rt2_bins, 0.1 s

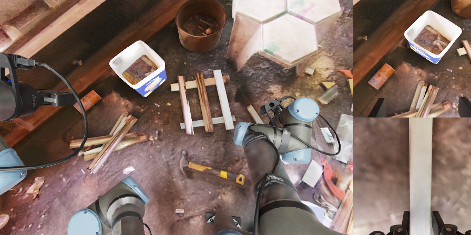R 430 -401 16, 0 -1 -100, 57 -82 1, 31. L 374 293 421, 47 -2 -88, -1 -100 2, 87. Camera 204 -85 914, 27 10 -96, 13 -99 -7

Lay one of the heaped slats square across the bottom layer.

0 128 128 130 128 128 128 254 128 128 128 128 128 128 1
